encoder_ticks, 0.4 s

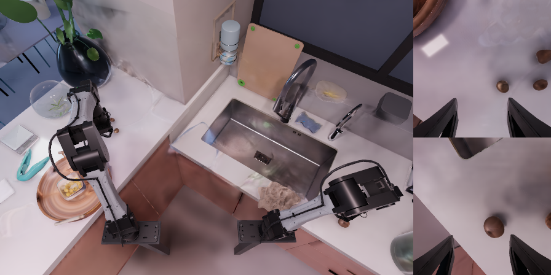R joints -77 118 68 -41 0 -105, 79 -583 -28, 0 2 -100, 47 -89 -1, 59. L joints 19 123 105 -70 -3 -95, 398 394 89, 1 5 -100, 92 40 3, 52. Camera -135 -20 968, 49 -1 -87, -1 -100 1
1172,3386,2817,1584,2042,858,59,2265,3449,3243,1248,2018,969,52

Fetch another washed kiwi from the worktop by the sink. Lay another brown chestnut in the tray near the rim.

1128,3459,2855,1624,2050,796,60,2221,3537,3374,1190,1974,1061,51
